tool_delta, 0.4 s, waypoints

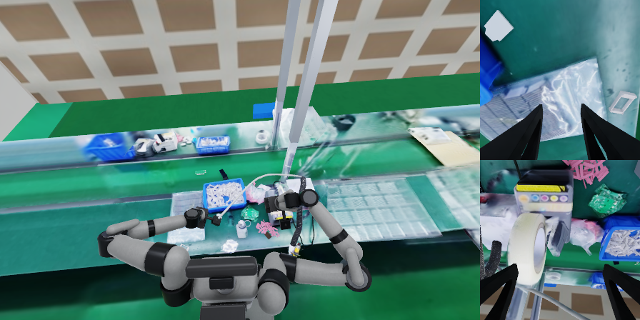R 158 888 448, 2 91 41, -99 7 -11, 89. L -238 1059 428, -10 99 5, -20 3 -98, 40. Camera 1160, -2 78 63, 100 3 0

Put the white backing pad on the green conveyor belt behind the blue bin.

R475464473505489495499 L526477508506493527501
